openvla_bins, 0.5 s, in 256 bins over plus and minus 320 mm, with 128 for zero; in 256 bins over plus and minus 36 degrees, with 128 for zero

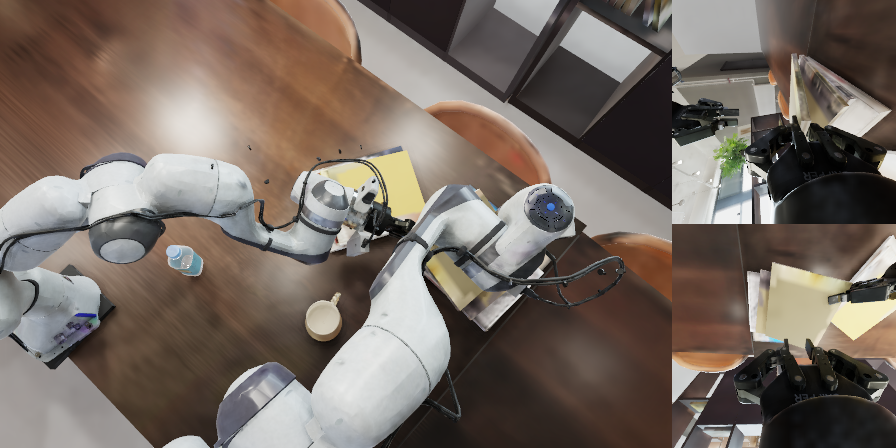R 338 28 965, 13 15 98, -77 -61 20, 34. L 222 40 1103, 92 38 12, -19 15 97, 13. Camera 1198, 0 -31 -95

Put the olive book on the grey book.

128 128 128 128 128 128 97 133 136 139 167 95 135 134
